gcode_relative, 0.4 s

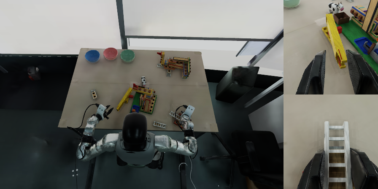R 280 -366 36, 62 -37 -69, -51 -86 0, 31. L 256 198 133, 79 -54 -30, -57 -82 1, 27. Camera -180 -18 1139, 48 0 -88, 4 -100 2

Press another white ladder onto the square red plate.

T1 G91 G1 X-2.3 Y1.1 Z-7.7 A0.7 B1.1 C-0.1 S0.0
T2 G91 G1 X0.0 Y0.0 Z0.0 A0.0 B0.0 C0.0 S28.2
